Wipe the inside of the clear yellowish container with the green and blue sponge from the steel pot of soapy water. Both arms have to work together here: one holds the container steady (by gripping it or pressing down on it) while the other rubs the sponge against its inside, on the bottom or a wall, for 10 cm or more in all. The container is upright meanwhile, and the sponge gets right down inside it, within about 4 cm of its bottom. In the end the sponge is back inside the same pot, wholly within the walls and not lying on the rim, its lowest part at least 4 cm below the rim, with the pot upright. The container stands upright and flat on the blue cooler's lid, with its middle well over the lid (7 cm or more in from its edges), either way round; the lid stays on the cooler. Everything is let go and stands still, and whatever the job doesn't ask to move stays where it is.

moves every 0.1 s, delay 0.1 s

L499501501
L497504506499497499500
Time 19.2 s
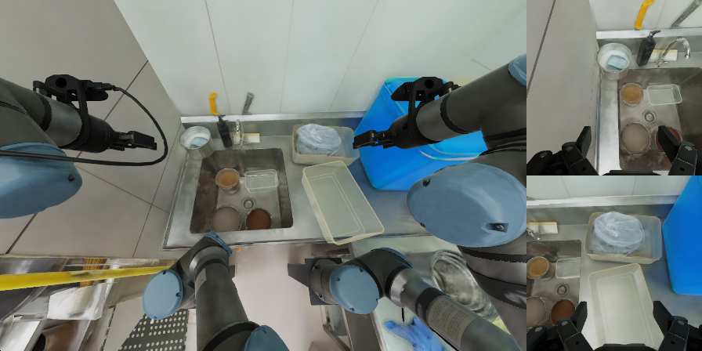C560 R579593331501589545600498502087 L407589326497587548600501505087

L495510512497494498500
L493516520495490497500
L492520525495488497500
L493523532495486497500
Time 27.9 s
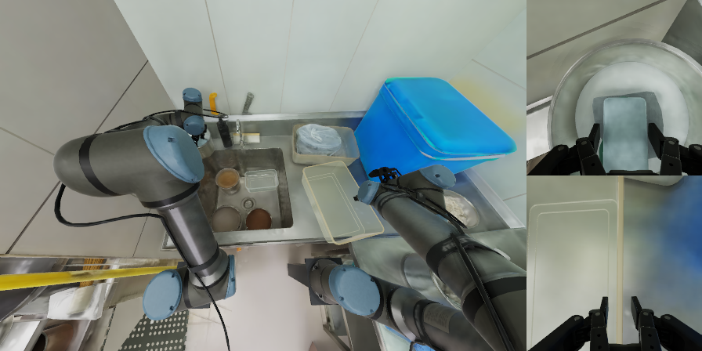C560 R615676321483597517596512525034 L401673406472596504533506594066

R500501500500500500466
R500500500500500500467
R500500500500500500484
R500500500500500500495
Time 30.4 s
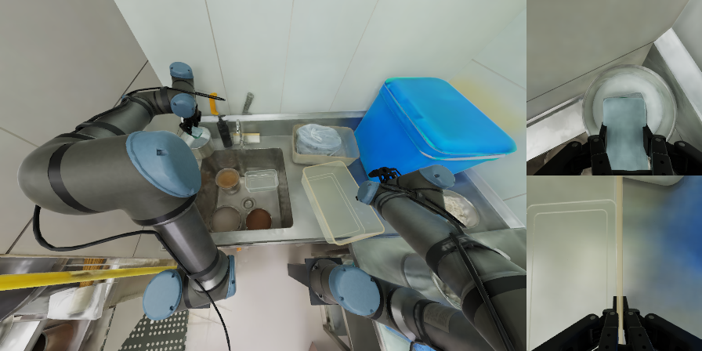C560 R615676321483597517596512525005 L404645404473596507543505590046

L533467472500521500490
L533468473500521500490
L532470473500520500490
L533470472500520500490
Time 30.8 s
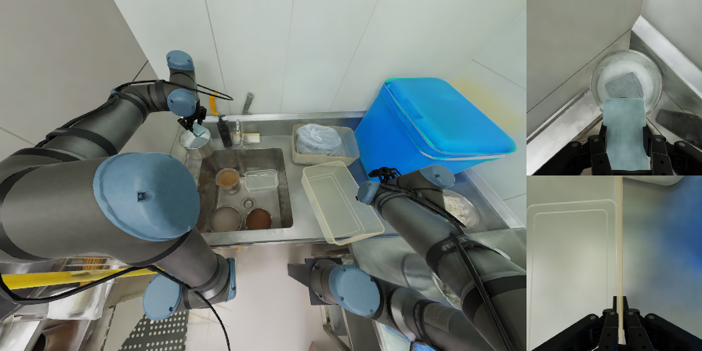C560 R615676321483597517596512525005 L416633394475596514565506576046

L533470472500521500490
L533470472500521500490
L532470472500521500490
L533470472500520500490
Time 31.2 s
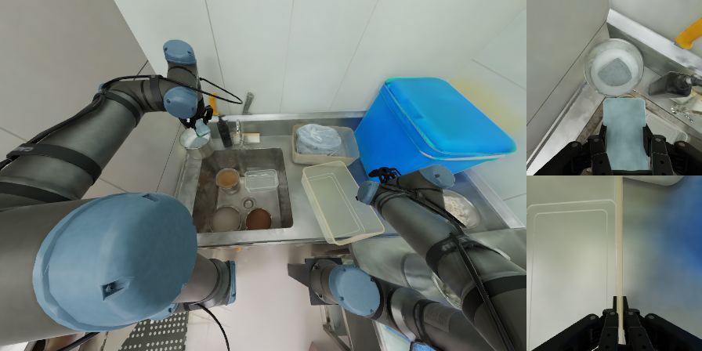C560 R615676321483597517596512525005 L426624385479596519580505559046

L533470472500521500490
L533470472500521500490
L532470472500521500490
L533470472500520500490
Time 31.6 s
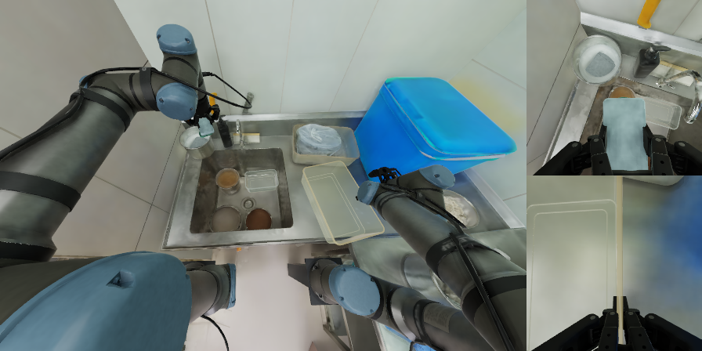C560 R615676321483597517596512525005 L438613375485596524593505536046

L530473475500518500490
L527476477500517500490
L515486487500510500490
L507493494500504500490
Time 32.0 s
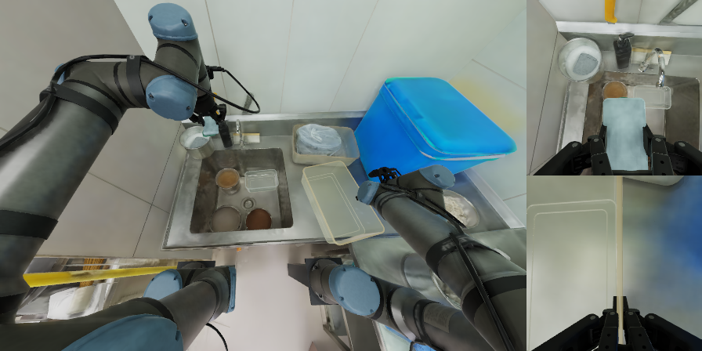C560 R615676321483597517596512525005 L448604366491596527599505515046

hold
hold
hold
hold
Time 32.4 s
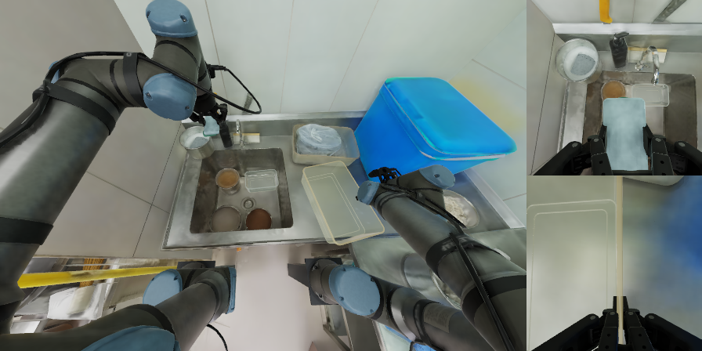C560 R615676321483597517596512525005 L449603365491596527599505514046

L508503504500504500490
L530511512500512500490
L564523521500525499490
L599536525499537499490
L629549520499547499490
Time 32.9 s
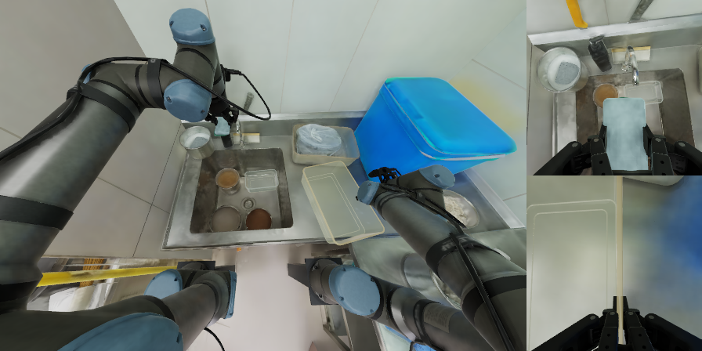C560 R615676321483597517596512525005 L463608370497596528600505494046

L652559507500554499490
L603541499500536499490
L609544486500537499490
L624553472501542498490
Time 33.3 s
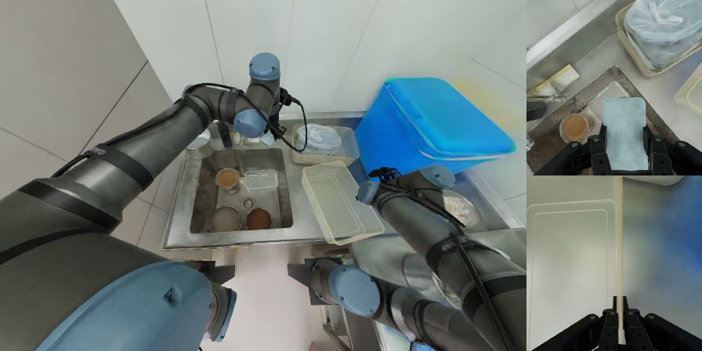C560 R615676321483597517596512525005 L508625373513596524581504442046

L610547472501538498490
L601546461501535498490
L602549450502536498490
L590543454502532498490
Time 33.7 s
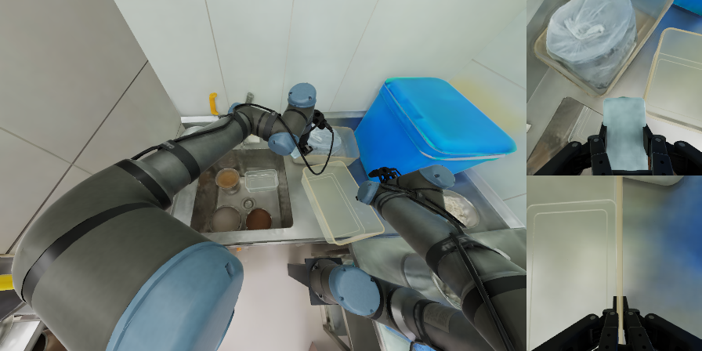C560 R615676321483597517596512525005 L548643362525595516546503411046

L569537456502526498490
L557531458501522499490
L558532456501522499490
L525514480500510499490
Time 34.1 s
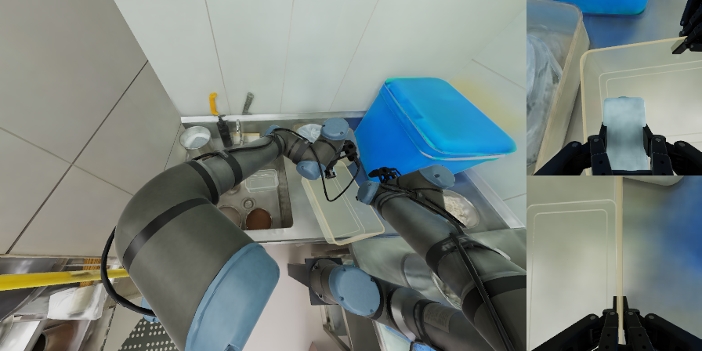C560 R615676321483597517596512525005 L578659342531595507508505400046

L506503496
hold
hold
hold
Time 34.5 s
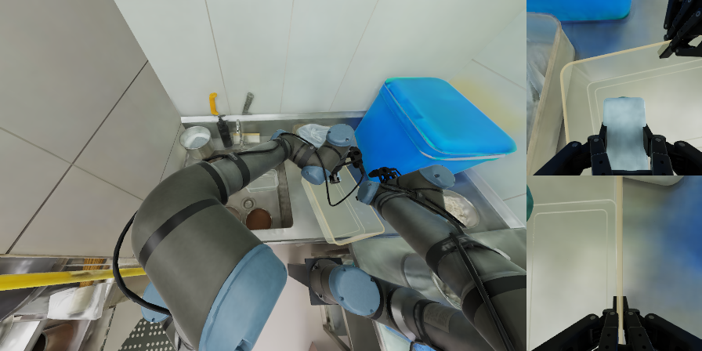C560 R615676321483597517596512525005 L580660341532594506506505400046

hold
L500508500500503500490
L501529501500510501490
L502554501500519501490
L501569500500524501490
L499567498500524499490
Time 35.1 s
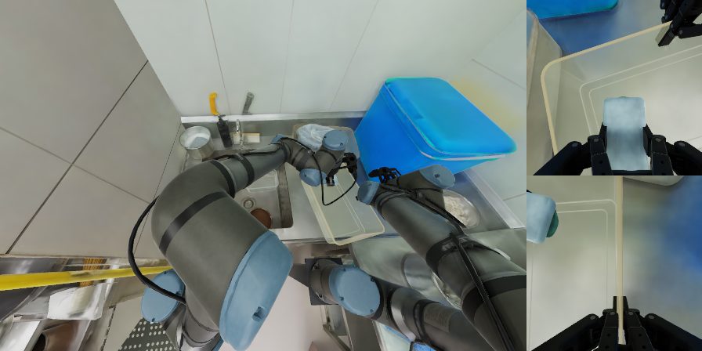C560 R615676321483597517596512525005 L580671342532595501491505401046

L498548497500517499490
L498524498500508499490
L499506499
hold
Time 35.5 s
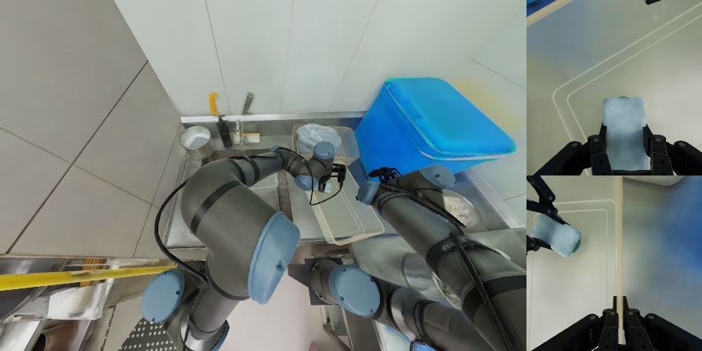C560 R615676321483597517596512525005 L580687341533594495472505404046

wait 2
L500505500
L500509500500501501490
L500511500
L500509500
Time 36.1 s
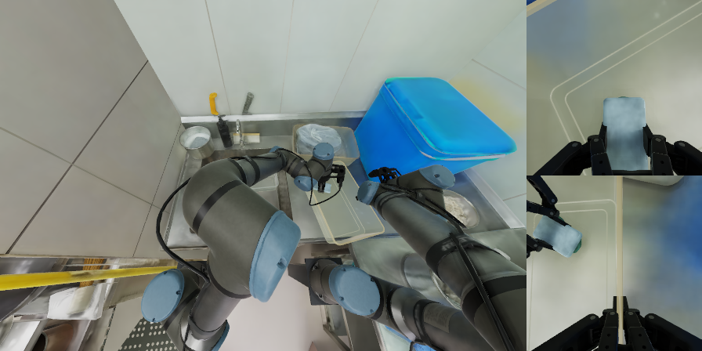C560 R615676321483597517596512525005 L580689341532594495472505404046

L500505494
L499503488
L498502485
L500501485
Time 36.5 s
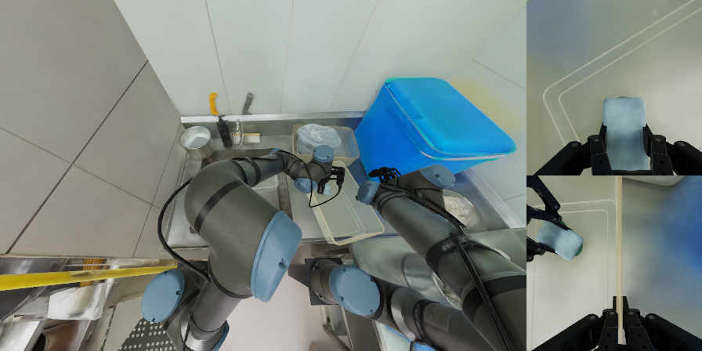C560 R615676321483597517596512525006 L580690338532595495471505404046

L501501484
L501501484
L502500484
L503502475
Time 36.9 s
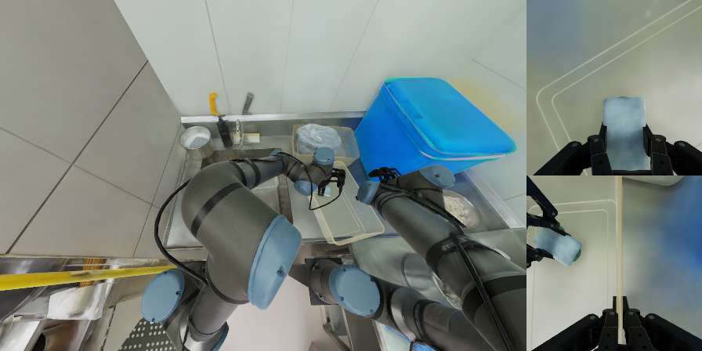C560 R615676321483597517596512525006 L580690335532595495471505404046

L503501485
L503501484
L503500484
L504501480
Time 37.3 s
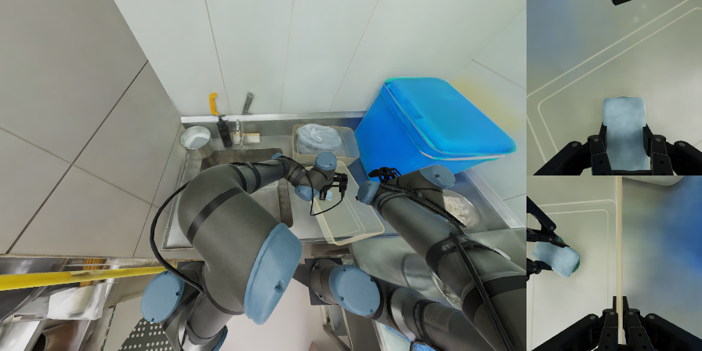C560 R615676321483597517596512525006 L581690331532595495471505404046

L505501476
L506500476
L503500486
L504500486
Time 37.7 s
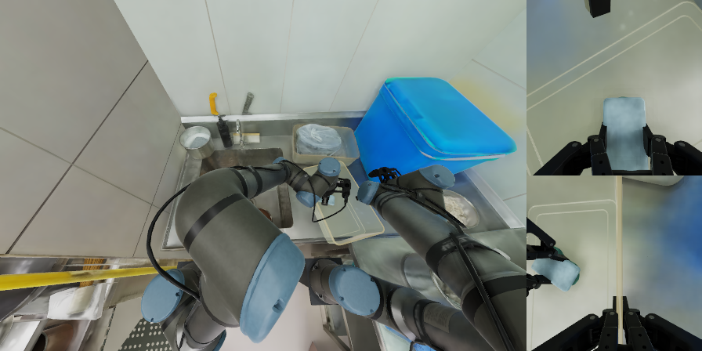C560 R615676321483597517596512525006 L583690323532595495471505404046

L504500485
L505500485
L505500486
L507500486
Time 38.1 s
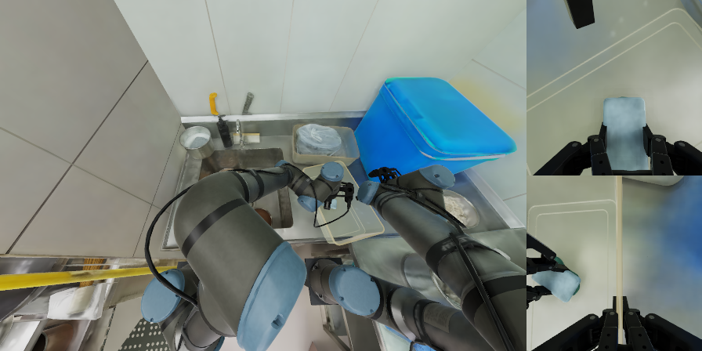C560 R615676321483597517596512525006 L584690319532595495471505404046

L507500488
L505500499
L502500510
L501500513
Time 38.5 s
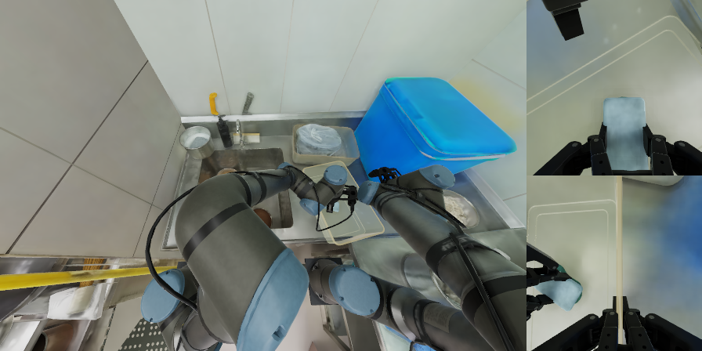C560 R615676321483597517596512525006 L586690317532595495471505404046

L500501513
L499501514
L499501514
L498501514
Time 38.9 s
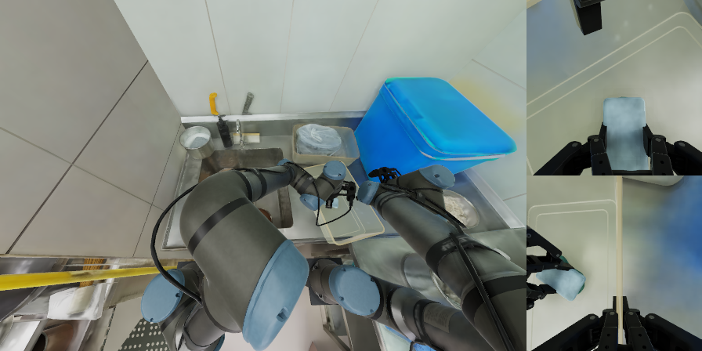C560 R615676321483597517596512525006 L586690322532595495471505404046

L497501515
L497500514
L497501514
L497501514
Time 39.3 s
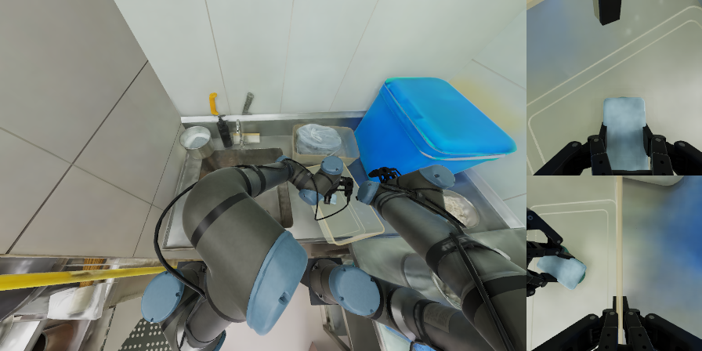C560 R615676321483597517596512525006 L585690327532595495471505404046

L497501514
L496501513
L496501514
L497501514
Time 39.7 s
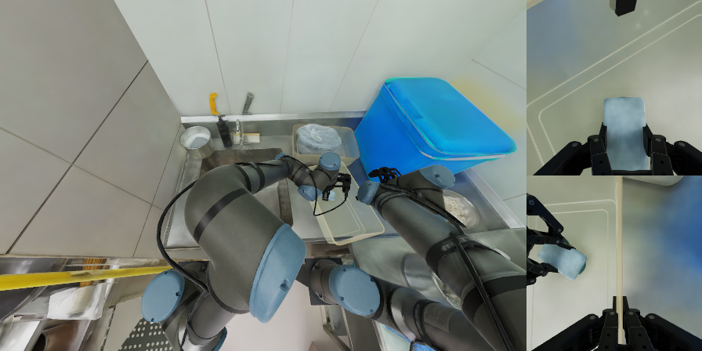C560 R615676321483597517596512525006 L584690331532595495471505404046

L497501514
L496501514
L495501513
L494501513
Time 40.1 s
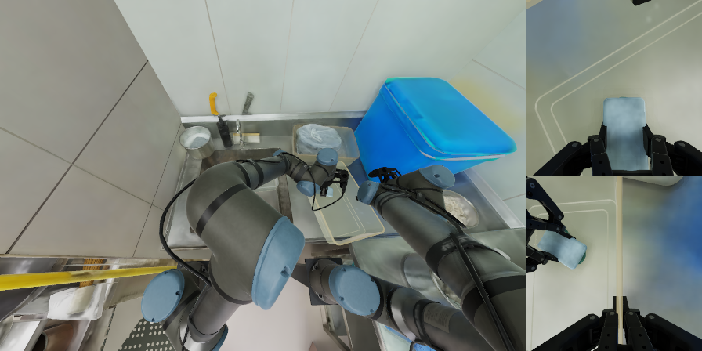C560 R615676321483597517596512525006 L582690337532595495471505404046

L493501513
L493501512
L496486506500496500490
L499470502500492500490
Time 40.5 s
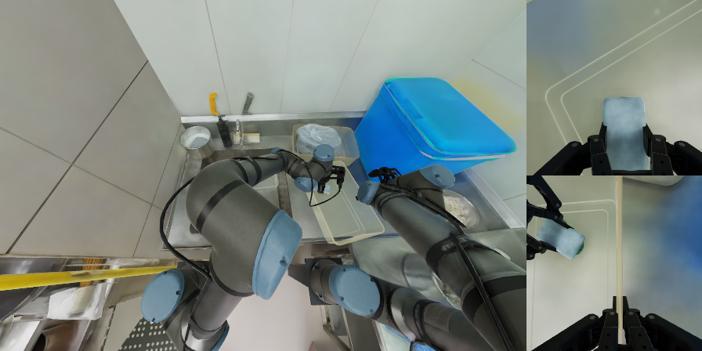C560 R615676321483597517596512525006 L580690341532595495472505404046

L500449501500487500490
L501439501500485500490
L501433501500483500490
L501433501500483500490
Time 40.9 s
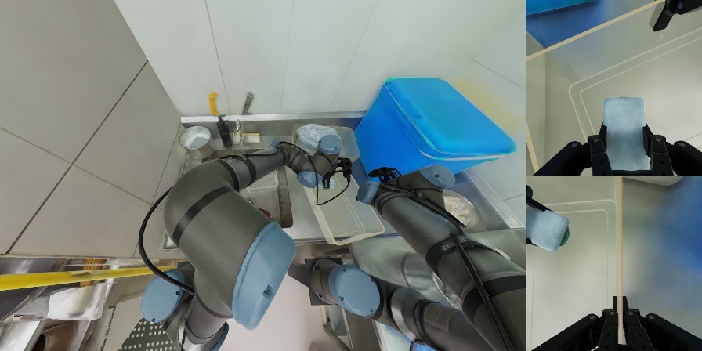C560 R615676321483597517596512525006 L580673341532595500487504401046

L491437502501481500490
L482440504501480500490
L467449505501478500490
L459457507500478500490
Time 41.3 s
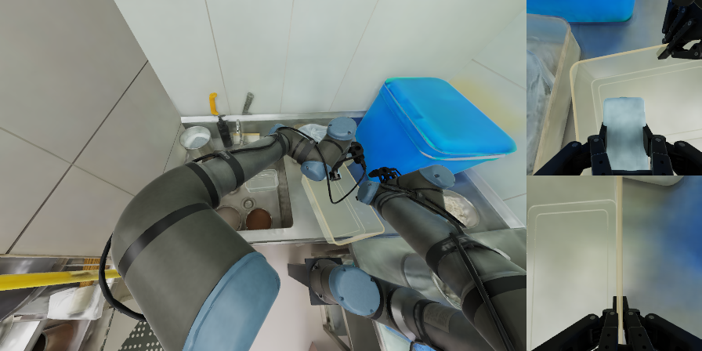C560 R615676321483597517596512525006 L576651342531595508512504401046

L453462507500477500490
L452462507500478500490
L452463507501478500490
L451463507501478500490
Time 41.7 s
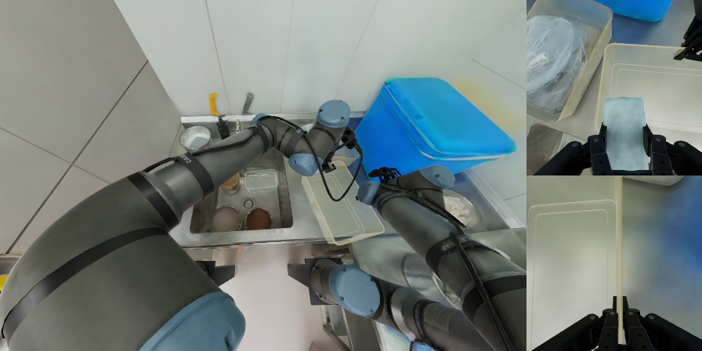C560 R615676321483597517596512525006 L559637344528595516539504408046

L452464507500478500490
L452464507500478500490
L452465508500478500490
L451465508501477500490
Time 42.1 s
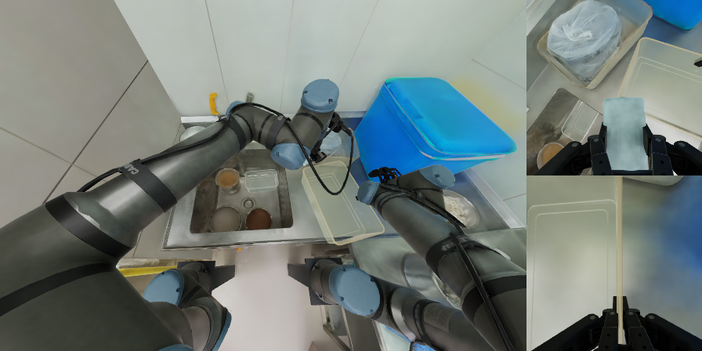C560 R615676321483597517596512525006 L542624347522595523563505422046

L451464508500478500490
L452464507500478500490
L452464507500478500490
L451464507501477500490
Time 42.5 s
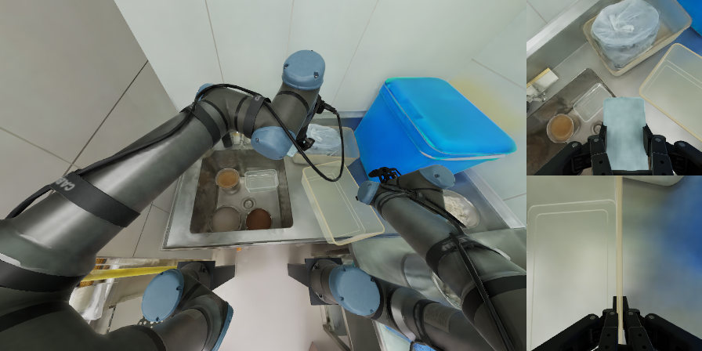C560 R615676321483597517596512525006 L524612350515595528582504443046

L451463508501478501490
L451463508501478500490
L452463508500478500490
L451464507500477500490
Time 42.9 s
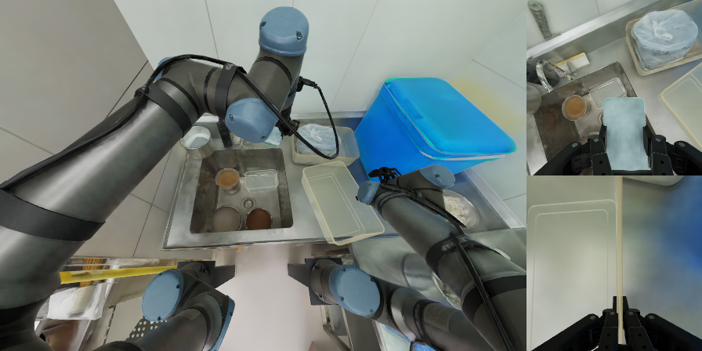C560 R615676321483597517596512525006 L504597353505595532596505472046

L451463507500478500490
L451462506501478500490
L456466506501480500490
L460470506501482501490
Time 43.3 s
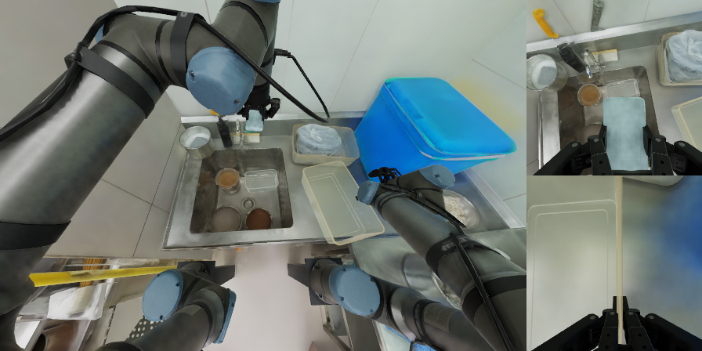C560 R615676321483597517596512525006 L487585355495595532600505500046

L476482504500489500490
L489492502500495500490
hold
hold
